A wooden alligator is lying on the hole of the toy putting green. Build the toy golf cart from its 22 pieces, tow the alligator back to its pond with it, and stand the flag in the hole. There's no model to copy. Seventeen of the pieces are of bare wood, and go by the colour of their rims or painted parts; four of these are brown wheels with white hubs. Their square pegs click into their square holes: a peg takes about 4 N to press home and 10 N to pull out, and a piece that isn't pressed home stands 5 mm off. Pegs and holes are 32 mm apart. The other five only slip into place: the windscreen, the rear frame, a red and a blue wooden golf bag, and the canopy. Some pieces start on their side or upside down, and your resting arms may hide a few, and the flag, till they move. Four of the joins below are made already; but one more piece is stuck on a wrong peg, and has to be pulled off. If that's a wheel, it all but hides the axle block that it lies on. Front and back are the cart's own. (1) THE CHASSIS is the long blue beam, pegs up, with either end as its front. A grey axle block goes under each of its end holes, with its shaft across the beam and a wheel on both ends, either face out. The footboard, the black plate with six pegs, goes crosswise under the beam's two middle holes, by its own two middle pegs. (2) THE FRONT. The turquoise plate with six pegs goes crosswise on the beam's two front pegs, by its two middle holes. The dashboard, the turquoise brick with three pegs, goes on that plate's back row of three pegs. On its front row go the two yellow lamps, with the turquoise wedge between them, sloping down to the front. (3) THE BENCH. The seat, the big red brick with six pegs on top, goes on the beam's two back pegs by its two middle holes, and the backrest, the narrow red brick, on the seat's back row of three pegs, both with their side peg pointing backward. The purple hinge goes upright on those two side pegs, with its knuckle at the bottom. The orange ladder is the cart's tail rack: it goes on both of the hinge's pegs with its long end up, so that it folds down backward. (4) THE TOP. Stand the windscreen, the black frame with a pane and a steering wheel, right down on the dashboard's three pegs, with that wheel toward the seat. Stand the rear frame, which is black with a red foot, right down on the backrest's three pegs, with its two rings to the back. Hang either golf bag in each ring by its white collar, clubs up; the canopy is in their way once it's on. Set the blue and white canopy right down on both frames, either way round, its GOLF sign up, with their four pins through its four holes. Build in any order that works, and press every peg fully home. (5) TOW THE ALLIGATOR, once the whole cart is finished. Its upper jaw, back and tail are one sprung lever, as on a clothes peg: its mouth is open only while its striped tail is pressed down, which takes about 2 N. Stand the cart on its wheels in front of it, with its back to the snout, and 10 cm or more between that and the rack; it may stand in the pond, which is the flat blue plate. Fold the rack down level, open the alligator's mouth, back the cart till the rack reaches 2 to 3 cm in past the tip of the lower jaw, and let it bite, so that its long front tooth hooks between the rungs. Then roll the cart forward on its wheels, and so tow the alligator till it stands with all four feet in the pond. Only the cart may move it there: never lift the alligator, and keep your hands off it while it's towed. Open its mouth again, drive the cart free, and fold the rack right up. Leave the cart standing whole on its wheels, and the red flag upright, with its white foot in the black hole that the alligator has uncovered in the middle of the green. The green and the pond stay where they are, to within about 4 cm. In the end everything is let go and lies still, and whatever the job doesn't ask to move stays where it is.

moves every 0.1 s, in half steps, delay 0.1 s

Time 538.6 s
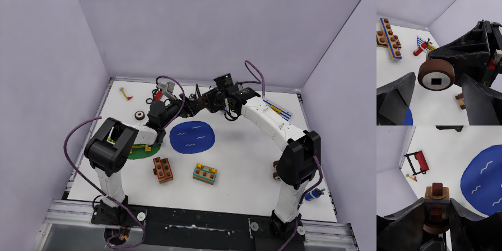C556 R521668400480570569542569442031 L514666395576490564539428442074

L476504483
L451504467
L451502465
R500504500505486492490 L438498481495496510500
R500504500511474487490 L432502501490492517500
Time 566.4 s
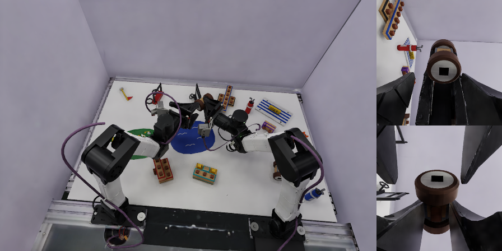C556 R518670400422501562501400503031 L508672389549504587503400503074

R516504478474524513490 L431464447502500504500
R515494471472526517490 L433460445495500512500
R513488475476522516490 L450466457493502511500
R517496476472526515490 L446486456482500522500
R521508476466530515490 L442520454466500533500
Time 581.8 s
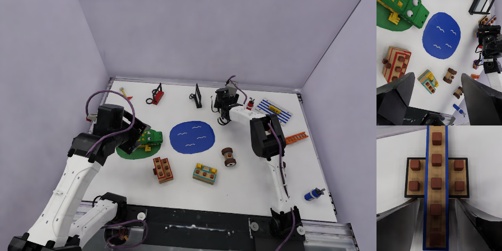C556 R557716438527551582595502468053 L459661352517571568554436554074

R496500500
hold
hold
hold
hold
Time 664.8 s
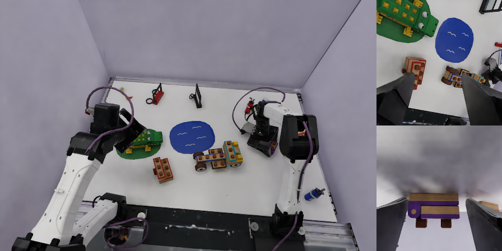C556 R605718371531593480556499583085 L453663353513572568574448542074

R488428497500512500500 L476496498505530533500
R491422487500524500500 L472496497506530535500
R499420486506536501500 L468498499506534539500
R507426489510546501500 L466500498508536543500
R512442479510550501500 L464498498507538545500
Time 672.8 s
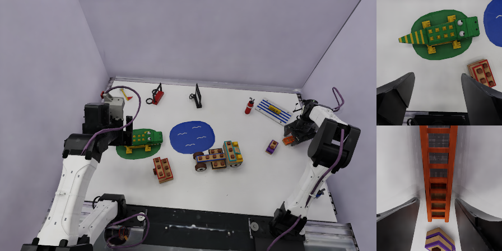C556 R633718380523597509532502405052 L439664353504571570600501493074

hold
R500498500500500500460
R500498500500500500460
R500498500500500500460
R500498500500500500470
R500498500500500500470
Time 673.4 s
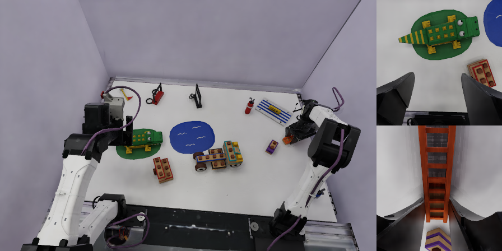C556 R633718380524597509532502405031 L439664353504571570600501493074

R500498500500500500470
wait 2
R494466497500496500490
R490436495500494500490
R470420481500480500490
R453406473502466498490
R437404467506454499490
R420416459504446500490
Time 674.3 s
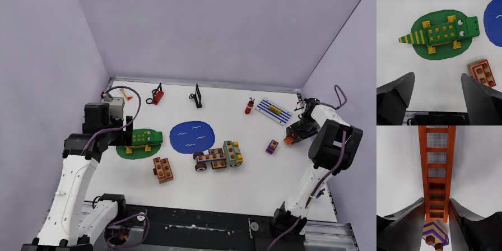C556 R630710376524597510540500408031 L439664353504571570600501493074

R412438459502444502490
R412454457500444504490
R435468469502458504490
R442470476504460504490
R448474480506462505490
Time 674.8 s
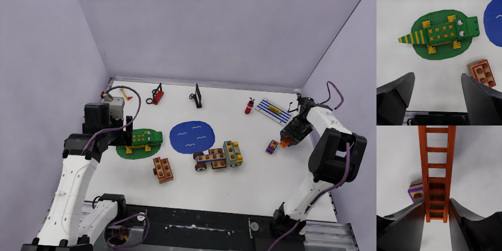C556 R618703369520597514563498422031 L439664353504571570600501493074

R446476480506464505490
R453476491508470505490
R464484502512476503490
R471494505512482503490
R476502503510484503490
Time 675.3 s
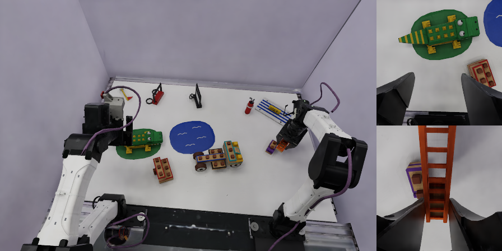C556 R612704364518597515573497432031 L439664353504571570600501493074

R475500509510486505490
R476496514512486503490
R476496514512488503490
R475498509512488503490
R477492510512488505490
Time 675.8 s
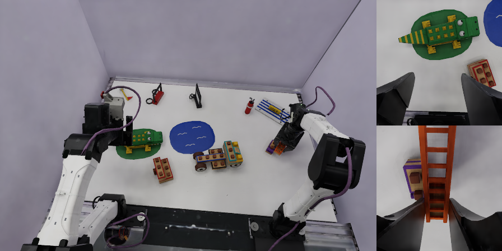C556 R610707363517597515576497435031 L439664353504571570600501493074

R481486512512490505490
R482480516512492503490
R484480516512492503490
R484480514512492503490
R485480512512494503490
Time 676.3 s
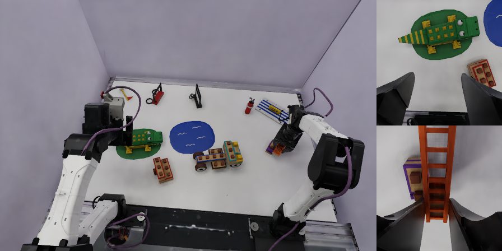C556 R610708363516597516577497437031 L439664353504571570600501493074

R487482511510494503490
R489488507506496503490
R494498503
hold
hold
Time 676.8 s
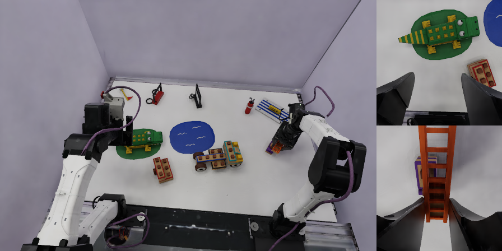C556 R608705365515597521579501439031 L439664353504571570600501493074

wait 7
R499504510
R498504516
R496504522
R498502524
R501498528
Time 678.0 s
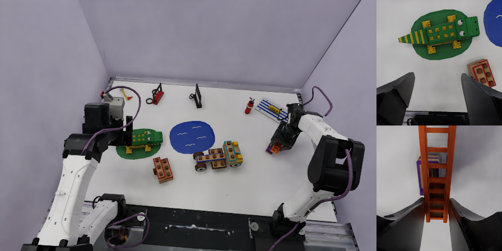C556 R607707366514597520580501440031 L439664353504571570600501493074

R501496528
R501498530
R501500528
R502498522
R504496517
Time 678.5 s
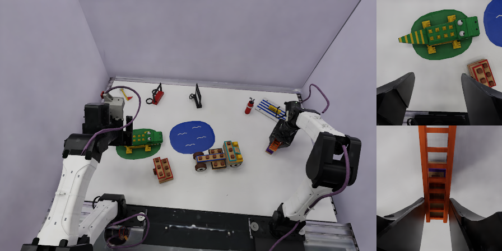C556 R606707369514597520581501441031 L439664353504571570600501493074

R505494513502506500490
R505494511502506500490
R503496510502506500490
R503496508
R504500504
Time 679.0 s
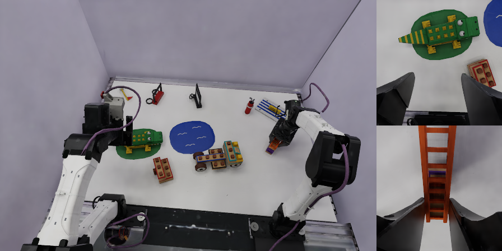C556 R606707371514597522580502440031 L439664353504571570600501493074

hold
hold
R502500496
R502500496
R502500496
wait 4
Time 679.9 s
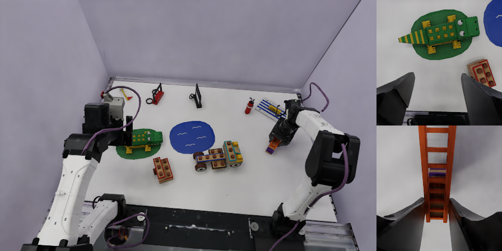C556 R607707370514597521579502439031 L439664353504571570600501493074

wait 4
R500502498498500500490
R500506498
R500508498496500500490
R500512498
R500512498
R500512498496500500490
R500508498
R500508498
R500504500
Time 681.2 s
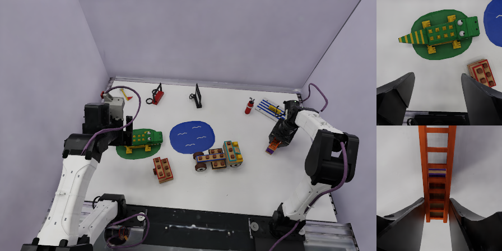C556 R607709370514597519579500439031 L439664353504571570600501493074

hold
hold
hold
hold
hold
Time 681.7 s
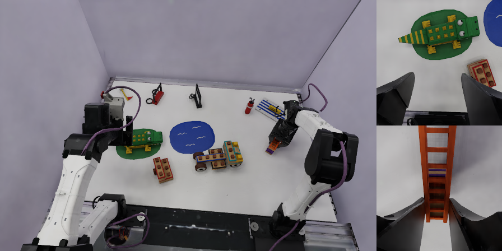C556 R607709370514597518579500439031 L439664353504571570600501493074

hold
R498508496502498500490
R499516490
R496528479498496502490
R493542469492498503490
R492552457485496505490
R489562447479498506490
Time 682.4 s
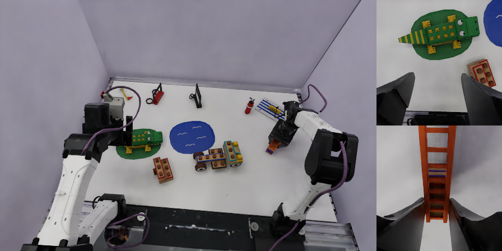C556 R607710370514597519579500439031 L439664353504571570600501493074

R489558447479498506490
R489556449479496506490
R489556449479496506490
R489556449479496506490
R492540465487496505490
R496524481494496503490
R497508492500496502490
R500492504506496501490
R500496504506496501490
R500500504506496501490
R500502504506496501490
R498502504506496501490
R500502504506496501490
R500502504506496501490
R500500502502498500490 L523516494488492499478
R500500502500500500490 L547534489476482496478
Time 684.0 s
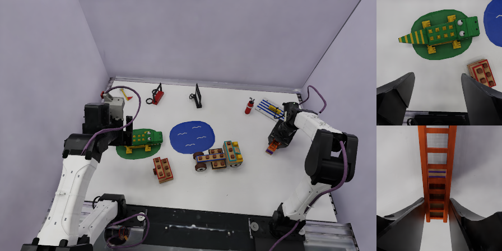C556 R607710370514597519579501439031 L439664353504571570600501493071

R500472500 L564552487466474494484
R500444498502498498490 L564560485464468494500
R500436498 L535544490474464497500
R492422481511490495490 L531542489478464498500
R486416464519482494490 L535542490478464498500
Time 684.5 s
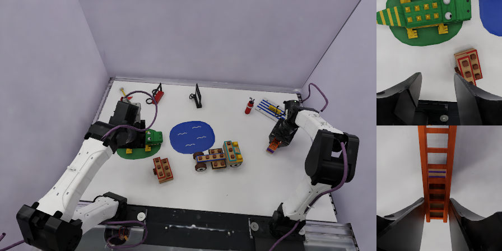C556 R607706370514597520579501439031 L451676350501585553600498503052

R482422456519478492490 L537542492478470500500
R475430451519474492490 L543552490476470499500
R472440457519472492490 L543552490478468498500
R472454459517472494490 L541548492480470498500
R472448461521472494490 L543556490480472500500
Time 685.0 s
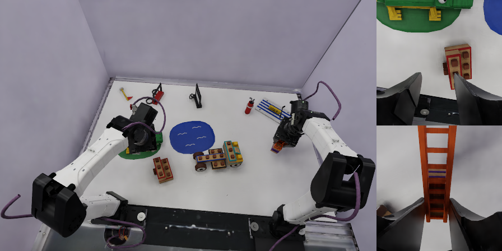C556 R604693362517593533586503448031 L460686348496593538599498516052

R471444467523470494490 L545562493480474498500
R469444467523468494490 L547566491480476498500
R464438462525466493490 L535546496488480497500
R462434456527464493490 L521526496494486497500
R466450462521468496490 L510508497500492498500
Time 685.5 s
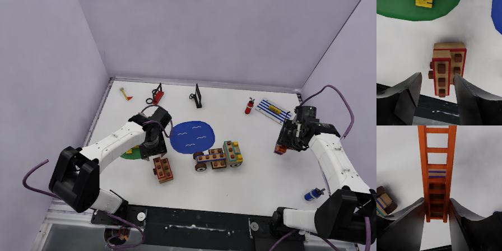C556 R600681354516585550593504465031 L467697347492597524596501529052

R468452462519468496490 L504504496
R468462462515470495490 L503504494
R466468458513470495490 L503504494
R471476467508476499490 L501504494
R475480473508478499490 L499504494
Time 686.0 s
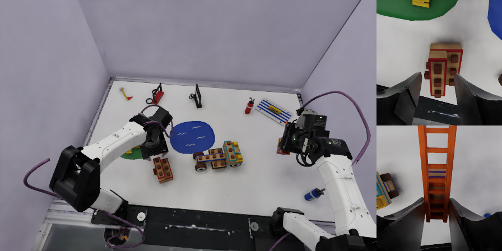C556 R597670348512576564598503478031 L468697347492597524595500531052

R476488477504480498490 L496504496
R476488479506480499490 L496504496
R476486479506482501490
R478488484506484501490
R479492486504484502490
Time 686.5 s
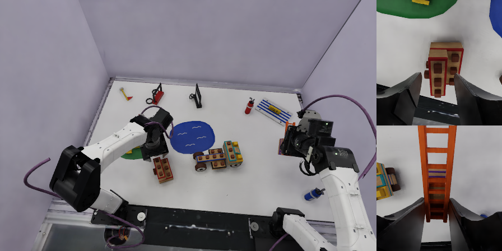C556 R595666344509573568599501485031 L468698347492597524595500531052

R479492486504484500490
R479490486504484500490
R481490488504486500490
R483496492502488502490
R484500496502490504490
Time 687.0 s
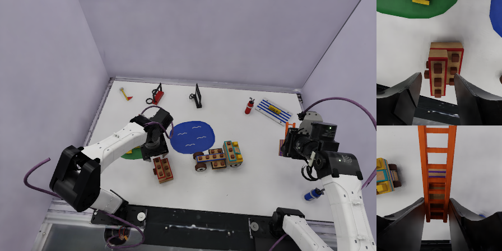C556 R594664342507571570599500490031 L468698347492597524595500531052

R484500500502492504490
R486500501502492504490
R486500501502494504490
R488500501502494502490
R492500501
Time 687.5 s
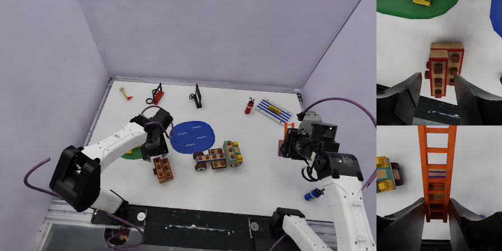C556 R593664342505571570600501492031 L468698347491597524595501531052

R496502500
R498502502
hold
hold
hold
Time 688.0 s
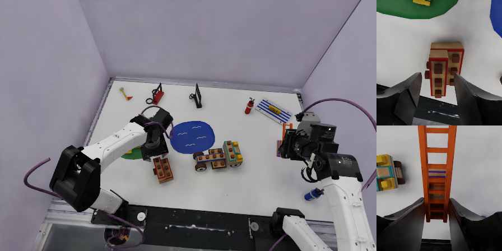C556 R592665342503571570600501494031 L468698347491597524595501531052

R502498502
hold
R502498502
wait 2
L502514500
L502528498
L504536498
L508528505
L511524511
L511520513
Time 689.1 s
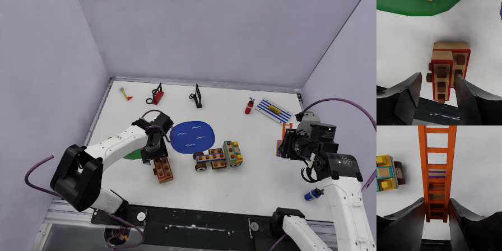C556 R592664342503571570600501494031 L467702345491597523595502530052

L507522511
L507522509
L507522509
L507522509
L507516511
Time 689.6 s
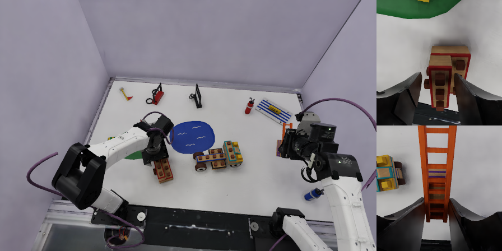C556 R592664342503571570600501494031 L468706345491597523595502530052

L507510511
L507504511
L505504509
L503504508
L503504506
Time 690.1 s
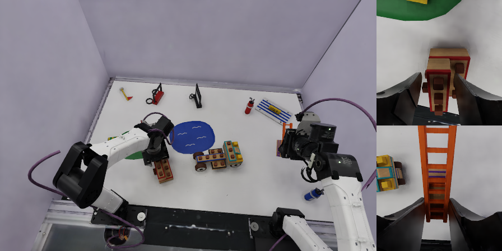C556 R592664342503571570600501494031 L468707346491597524595501530052

L502502504
hold
hold
hold
hold
L500500500500500500460
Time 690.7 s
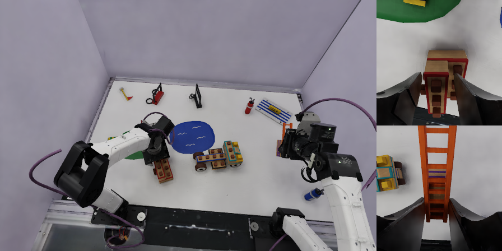C556 R592664342503571570600501494031 L468707346491597524595501531052

L500500500500500500460
L500500500500500500460
L498500498500500500469
L498500498500500500469
L498500498500500500469
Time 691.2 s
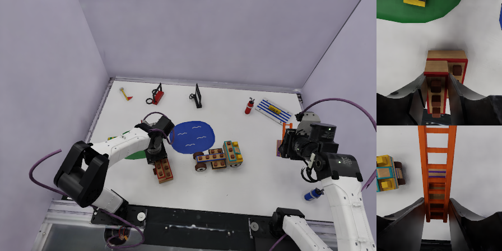C556 R592664342503571570600501494031 L468707346492597524595501531031

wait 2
L504472504496498496490
L507446509493496493490
L522440524484490482490
L540440540477484471490
R477500512505494488490 L547456547470480465490
R451502523509488475490 L552468540464480462490
R432502535514484463490 L557466534462480458490
